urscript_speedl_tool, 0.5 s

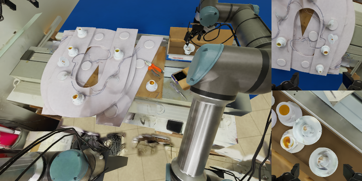R 325 657 685, 0 100 0, -89 0 -45, 88. L -451 268 527, -2 91 42, -100 0 -5, 88. Camera 752, -7 89 46, 100 8 0

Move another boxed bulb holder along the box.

speedl(in_tool([0.002, -0.001, 0.002, 0.00, 0.00, 0.00]), a=5) # right
rq_move(1) # right
speedl(in_tool([0.000, 0.000, 0.000, 0.00, 0.00, 0.00]), a=5) # left
rq_move(0) # left
